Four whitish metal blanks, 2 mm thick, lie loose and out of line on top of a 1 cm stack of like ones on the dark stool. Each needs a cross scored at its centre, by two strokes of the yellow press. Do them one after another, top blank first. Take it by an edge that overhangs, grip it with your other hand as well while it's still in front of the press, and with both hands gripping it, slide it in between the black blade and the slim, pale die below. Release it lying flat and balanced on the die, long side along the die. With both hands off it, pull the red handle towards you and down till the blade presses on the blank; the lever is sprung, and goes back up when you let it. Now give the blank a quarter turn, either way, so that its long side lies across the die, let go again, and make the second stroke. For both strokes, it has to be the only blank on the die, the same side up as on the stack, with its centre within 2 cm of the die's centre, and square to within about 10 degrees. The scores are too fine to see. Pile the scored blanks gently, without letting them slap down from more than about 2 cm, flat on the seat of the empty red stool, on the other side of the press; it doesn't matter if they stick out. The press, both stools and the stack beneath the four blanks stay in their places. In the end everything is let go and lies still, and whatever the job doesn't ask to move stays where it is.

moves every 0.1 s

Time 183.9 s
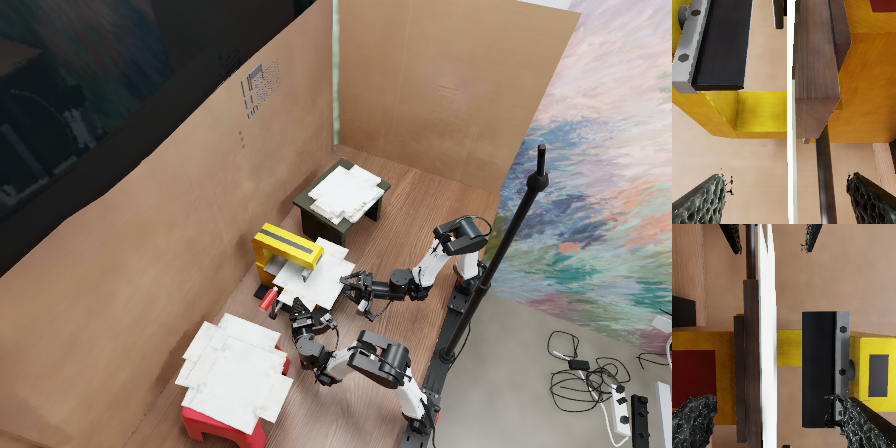C552 R505792413401497512503400500063 L472795398476500597501600500063

R527509498500503497490 L504496474499498500500
R537507498499505498495 L509495470497497498500
R535501494499510500500 L511480476495494500500
R530502493499514499500 L509468482493491503500
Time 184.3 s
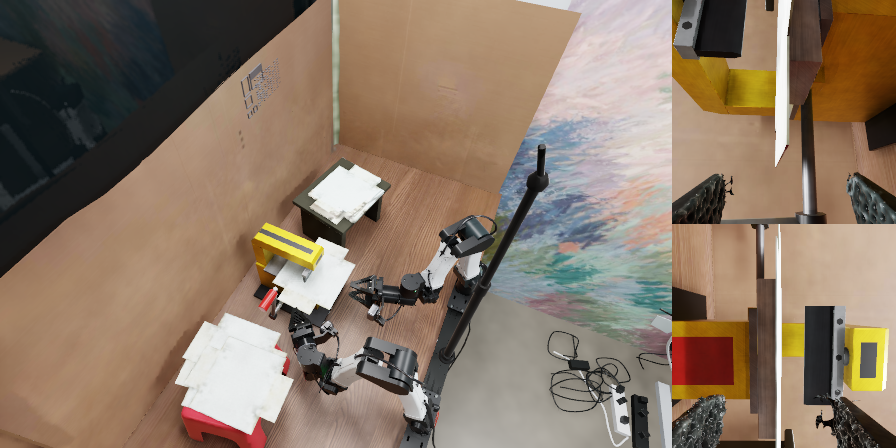C552 R514794410401498514502400499054 L472797390470506595509600497063

R526504488499519498500 L506461486491487504500
R524504487498523498500 L502460487490484504500
R521502487498524499500 L498458487489482503500
R518503490498525500500 L494455487488481503500
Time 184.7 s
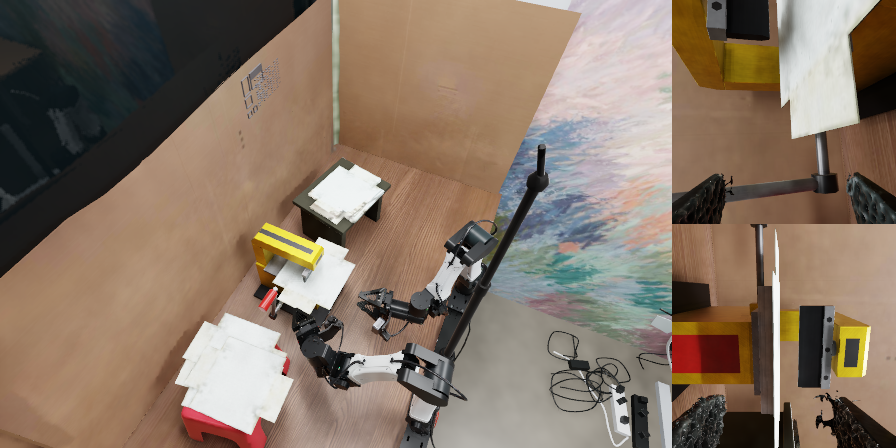C552 R521793400405499531501400500054 L474788384456523587520597484063

R515506495499520499500 L490446488488480505500
R512506497499516499500 L488440487489480506500
R509505501499510499500 L487441485489479504500
R506505501499506499500 L488443484489480502500
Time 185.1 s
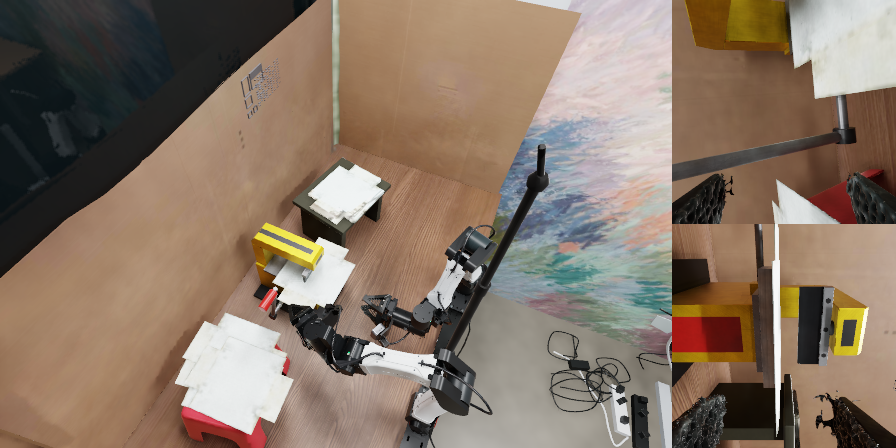C552 R523793399410499543501400500054 L472775380443539572530592474063

R504506502500504499500 L487444485489480500500
R502504499 L487444486490480499500
R501504498 L485448489492480498500
R501505497 L481458491492481496500
